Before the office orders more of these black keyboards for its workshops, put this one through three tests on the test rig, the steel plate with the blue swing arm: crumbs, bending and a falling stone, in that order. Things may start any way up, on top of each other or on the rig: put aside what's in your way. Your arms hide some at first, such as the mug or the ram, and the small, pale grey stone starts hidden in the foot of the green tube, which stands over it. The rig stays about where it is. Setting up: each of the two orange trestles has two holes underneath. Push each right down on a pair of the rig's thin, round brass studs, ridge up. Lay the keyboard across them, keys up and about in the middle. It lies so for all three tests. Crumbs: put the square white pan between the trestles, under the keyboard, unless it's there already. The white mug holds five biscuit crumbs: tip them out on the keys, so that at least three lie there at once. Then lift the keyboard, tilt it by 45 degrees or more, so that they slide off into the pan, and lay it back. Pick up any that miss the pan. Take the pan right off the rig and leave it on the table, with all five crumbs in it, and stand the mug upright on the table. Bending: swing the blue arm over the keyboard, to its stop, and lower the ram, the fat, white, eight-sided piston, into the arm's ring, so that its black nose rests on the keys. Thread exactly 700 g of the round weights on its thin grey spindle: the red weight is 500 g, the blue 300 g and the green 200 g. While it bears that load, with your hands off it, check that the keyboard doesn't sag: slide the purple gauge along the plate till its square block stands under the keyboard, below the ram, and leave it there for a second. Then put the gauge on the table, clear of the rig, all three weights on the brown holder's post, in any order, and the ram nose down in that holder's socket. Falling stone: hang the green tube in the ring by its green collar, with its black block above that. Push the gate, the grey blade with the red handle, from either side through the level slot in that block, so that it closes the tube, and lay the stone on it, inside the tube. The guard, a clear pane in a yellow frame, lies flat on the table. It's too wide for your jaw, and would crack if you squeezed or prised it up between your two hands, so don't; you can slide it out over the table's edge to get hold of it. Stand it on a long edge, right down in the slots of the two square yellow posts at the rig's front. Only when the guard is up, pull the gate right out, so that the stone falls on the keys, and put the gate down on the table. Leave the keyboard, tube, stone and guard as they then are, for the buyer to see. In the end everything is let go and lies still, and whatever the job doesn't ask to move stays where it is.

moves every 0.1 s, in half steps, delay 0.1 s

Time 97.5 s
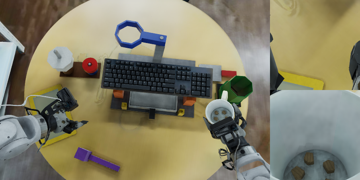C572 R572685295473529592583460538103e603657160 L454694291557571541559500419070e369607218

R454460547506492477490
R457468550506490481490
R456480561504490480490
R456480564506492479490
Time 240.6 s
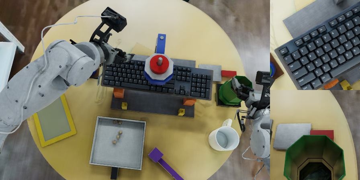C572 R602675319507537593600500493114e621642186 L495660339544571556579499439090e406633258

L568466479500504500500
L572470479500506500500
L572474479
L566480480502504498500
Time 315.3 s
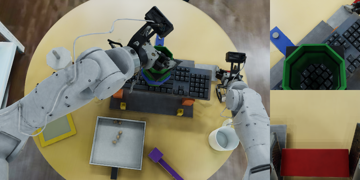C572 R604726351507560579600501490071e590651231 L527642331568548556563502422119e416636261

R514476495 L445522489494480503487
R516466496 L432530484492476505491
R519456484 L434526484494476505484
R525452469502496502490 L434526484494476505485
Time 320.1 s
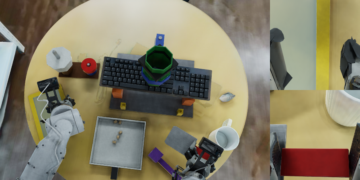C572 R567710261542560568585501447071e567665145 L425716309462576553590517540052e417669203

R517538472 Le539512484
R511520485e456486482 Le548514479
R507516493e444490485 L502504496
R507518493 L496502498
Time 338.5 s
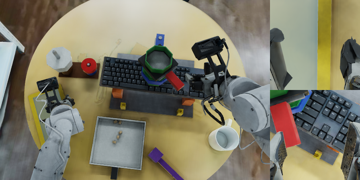C572 R550653314473574562594509532060e613637220 L424716309462576553590517540052e428672200

R557546505490534505500e516494480
R557552505490536505500e516494480
R559556504490534503500
R536538503494520501500
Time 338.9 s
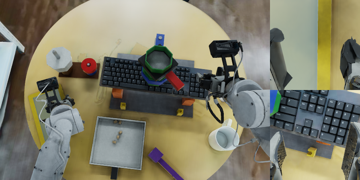C572 R559660315484576562599513510060e615637218 L424716309462576553590517540052e428672200

R536540501492522503500
R546546502492530505500
R536538501494520503500
R538538502494520503500
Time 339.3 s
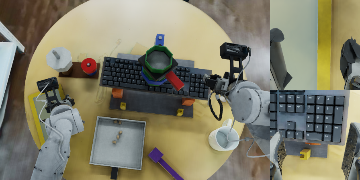C572 R568669316493579560598516491060e615639216 L424716309462576553590517540052e428672200

R549544505492530503500
R536538503492522503500
R532536501494520503500
R542546502492528505500
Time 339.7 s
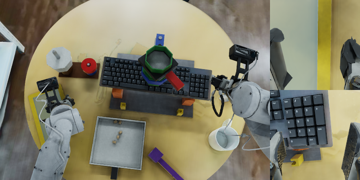C572 R575675317500581558595517476060e615640215 L424716309462576553590517540052e428672200

R534536503492522503500
R534536503494522503500
R545544504492528503500e476532500
R534538501492520503500e478532498
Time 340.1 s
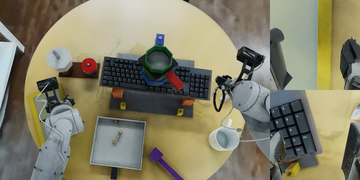C572 R585683318510584553588517456060e612644215 L424716309462576553590517540052e428672200

R530540501493522507500
R545546504492530505500
R530540499494522505500
R528540499495522507500
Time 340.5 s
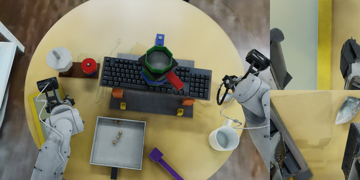C572 R591690318516586548581517443060e605651216 L424716309462576553590517540052e428672200

R544546502492530505500
R530540499492522505500
R524536500493520507500
R534534503494522505500
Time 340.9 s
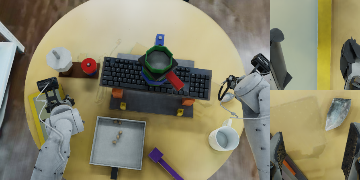C572 R598697319520589541570516431060e597657217 L424716309462576553590517540052e428672200

R534536501494522505500
R518522498496514502500
R514518499496512502500
R514520501496512502500
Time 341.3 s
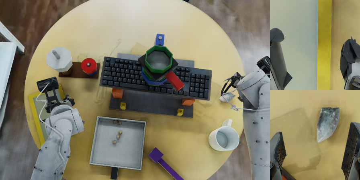C572 R604702319524590536560515421060e592659220 L424716309462576553590517540052e428672200

R516520500496512502500
R512514503498508502500
R512510503498508502500
R510510501498508502500e475506508
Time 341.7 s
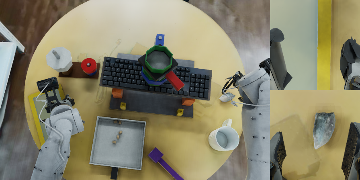C572 R606705319525591533555515418060e588660221 L424716309462576553590517540052e428672200

R510510501498506500500e469508509
R504512500498506502500
R506512497498506502500
R504506500
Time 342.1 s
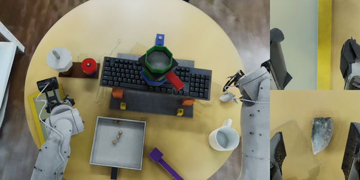C572 R608707319525592531551514415060e584661223 L424716309462576553590517540052e428672200

Re488504503
Re488504503
hold
hold
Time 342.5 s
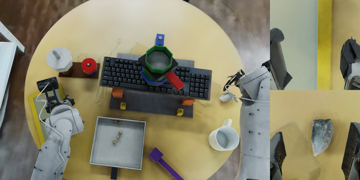C572 R609707320526592530550514415060e583661224 L424716309462576553590517540052e428672200

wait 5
R496530496
R491556495
R487560491
R489548493e456516498
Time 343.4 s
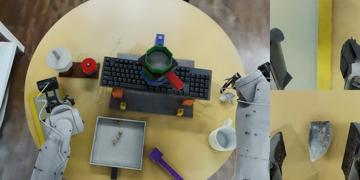C572 R608715319526592530550514415060e579663223 L424716309462576553590517540052e428672200

R493538495e454512502
R487538495
R496528496
R496522498
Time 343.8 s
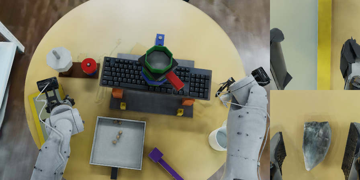C572 R607721318526592530550514415060e573665223 L424716309462576553590517540052e428672200

R496518498e472504505
R496516498e468502505
R494516499
R498514498
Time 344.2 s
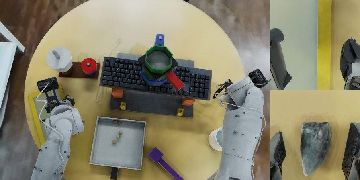C572 R606725318526592530551514415060e569665223 L424716309462576553590517540052e428672200

R498514498
R496510498
R498506498500502502460e482500504
R500502500500502500460e482498506
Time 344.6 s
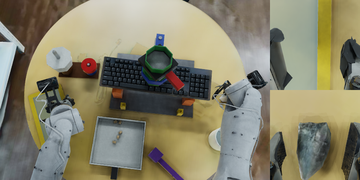C572 R606727317526592530550513415049e568665223 L424716309462576553590517540052e428672200

R498500502502502502460
R500498502502500500466
R500498502500500500466
R502498500500500500466
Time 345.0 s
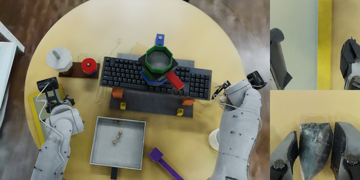C572 R605728317526592530550514414034e566665224 L424716309462576553590517540052e428672200

R502498500
R502500502
R502498502
hold
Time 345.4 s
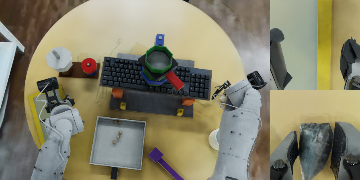C572 R605728317526592530550514414034e566665224 L424716309462576553590517540052e428672200

hold
R500468500
R500438502
R496414520510494499490
R487406535516488498490
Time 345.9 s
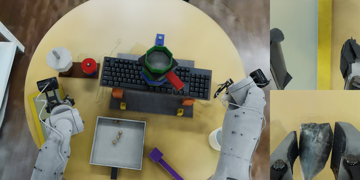C572 R605718318524592532551516415034e567665224 L424716309462576553590517540052e428672200

R479404550522480500490e485496507
R473404559526476501490e483494512
R461404556526474503490
R455404551524472502490
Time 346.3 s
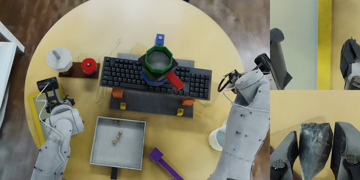C572 R600701327518586547562527426034e566665225 L424716309462576553590517540052e428672200

R439408538520468500490
R428410529516466500490
R419418516510464499490
R412420508508462495490
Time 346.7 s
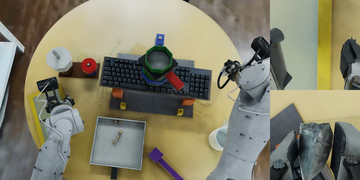C572 R588684334505580560576536446034e566663227 L424716309462576553590517540052e428672200

R408424503506462495490e517490512
R406424501504462496490e571480509
R413426498503464494490
R419428496503462490490
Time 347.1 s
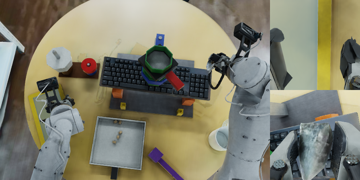C572 R569669334489578562588537470034e573660229 L424716309462576553590517540052e428672200

R417430496503462490490e581436528
R417428498503464490490
R415428498503464492490
R411428498503462494490
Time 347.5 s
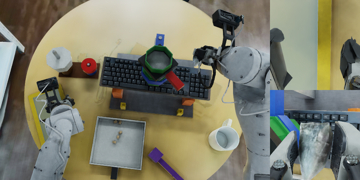C572 R551655333476578558594533495034e588648235 L424716309462576553590517540052e428672200

R426442499503468492490
R436456500501474492490e503442534
R438464498501476492490
R438482500501478486490
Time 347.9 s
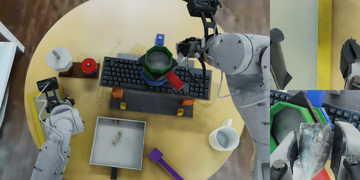C572 R536645332467578553594528516034e589637242 L424716309462576553590517540052e428672200

R438498500499482486490
R448508499497486486490e488458523
R460506502499490488490e496458518
R478512504499494490490
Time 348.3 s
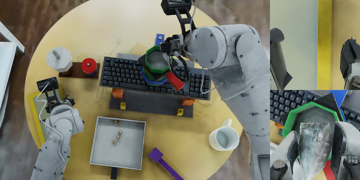C572 R524644332468582548594520528034e585630247 L424716309462576553590517540052e428672200

R486518501499496494490
R488520499
R490518501500498496490e512476503
R492516501e516468504
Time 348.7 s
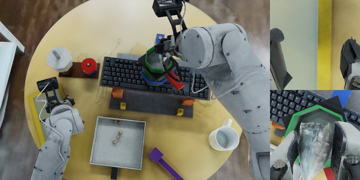C572 R520647332469583547593518531034e585627248 L424716309462576553590517540052e428672200

R502512504499500494490
R498512502
R494514501500498496490
R494510499e506482501
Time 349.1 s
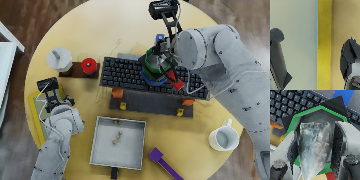C572 R520649333471584547594515531034e586624249 L424716309462576553590517540052e428672200

R498506500e508482501
R506500503
hold
hold
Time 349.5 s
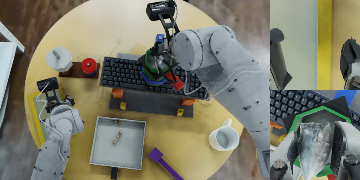C572 R519650332472584546594514532034e587622249 L424716309462576553590517540052e428672200

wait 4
R502504500
R502510502
R500514502
R500516500e510488499
R500514498e512482499
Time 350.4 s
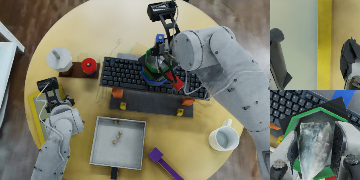C572 R519652333471584546594515532034e588622249 L424716309462576553590517540052e428672200

R504512500
R500512500
R498510498
R498512498
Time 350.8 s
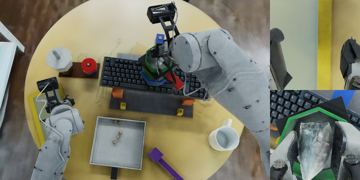C572 R520654333472584547594514531034e589621248 L424716309462576553590517540052e428672200

R498514498e508490499
R500514498e508488499
R504510500
R500510498
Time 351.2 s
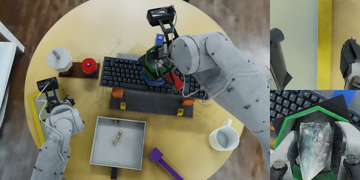C572 R520656333472584547594514531034e590620248 L424716309462576553590517540052e428672200

R498512498
R498508498
R498504498
hold
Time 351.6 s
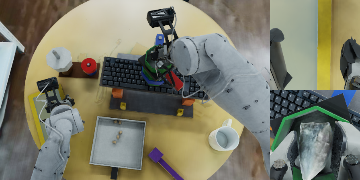C572 R520658333472584547594514531034e590620248 L424716309462576553590517540052e428672200

hold
R498500498500500500514 L502516500499502506500
R498500498500500500511 L502532500495502513500
R498500498500500500509 L506542499493502513500
L506540501495502513500
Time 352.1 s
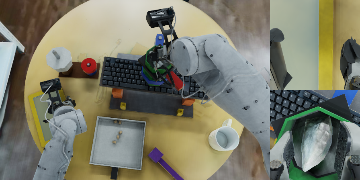C572 R520658333472584547594514532043e590620248 L424721309458574552589524538052e429672201

L504524502497502508500
L504508500
R504472498
R506442495
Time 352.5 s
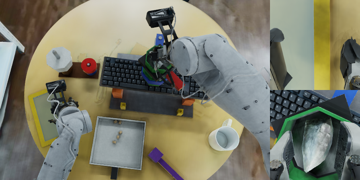C572 R520657333472584546594514531043e590620248 L425724309455573551588528537052e430672202

R504430500e508452503 Le516502496
R520448482510494503500e544472482 Le518502494
R545468466518488502500
R552482457516488502500
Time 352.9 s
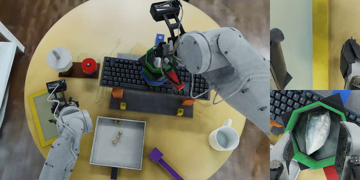C572 R525647329470581550593513536043e597615244 L425724309455573551589528537052e432672201

R548496455516486502500
R550508453518484504500
R554518451516486504500
R535512467510492503500
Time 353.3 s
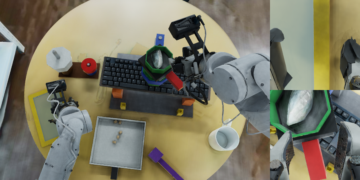C572 R535647320463573557588509546043e611619232 L425724309455573551588528537052e432672201

R535512467510492503506
R542510458516486502506
R556518452516488502500
R537512466510492503500
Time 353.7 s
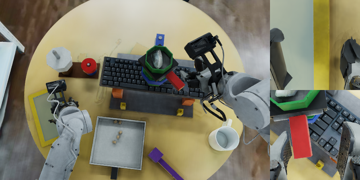C572 R542649314458568560585506553049e620622220 L425724309455573551588528537052e432672201

R529510471508492503500 Le512502497
R526506473510492503500 Le512502497
R528510475508494501500
R520506480506494501500
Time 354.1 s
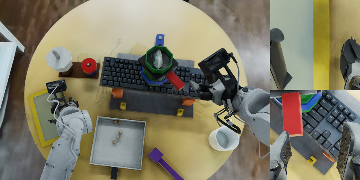C572 R549651309453563562582504558049e626621208 L425724309455573551588528537052e433672201

R517504484506496501500
R513502489506496501500
R511502489
R511502491504498500500
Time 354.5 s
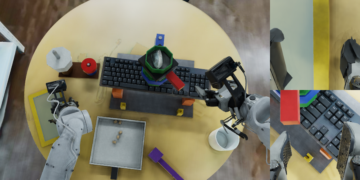C572 R552652306451560563580502560049e628620202 L425724309455573551588528537052e433672201

R509500491504496502500
R507500489
R507500491502498502500
R500498496
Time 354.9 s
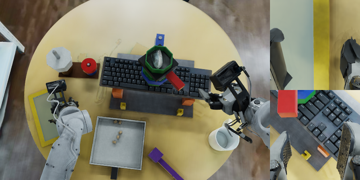C572 R554653304450558564579501562049e629619198 L425724309455573551588528537052e434672201

hold
hold
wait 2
L500504500
L500510500
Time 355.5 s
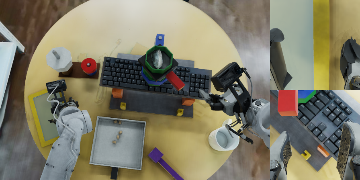C572 R554653304449558564579501562049e629619197 L425724309455573551588528537052e434672201

L500514500
L500514500
L500512500
L500510500
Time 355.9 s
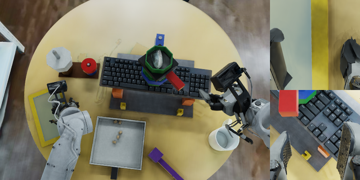C572 R554653304449558564578501562049e629619198 L425726309455573551589528537052e434672201

L500510502
L500510502
L500514500
L500500500500500500500
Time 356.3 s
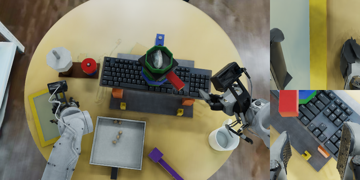C572 R554653304449558564578501562049e629619198 L425727310455572552588528537052e434672201

L500500500
hold
hold
L496502496
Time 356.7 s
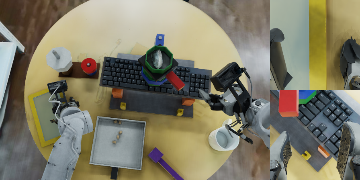C572 R554653304449558564578501562049e629619198 L425727310455572552588528537051e434672201

L489502493
L487500489
L485500487498498498500
L479502486
L468502485
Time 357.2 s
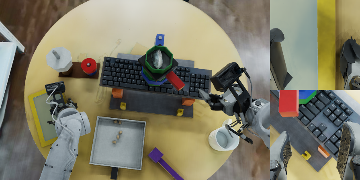C572 R554653304449558564578501562049e629619198 L422727308456573551589527537051e432672199

L464500481
L462500482
L462500482
L462500482
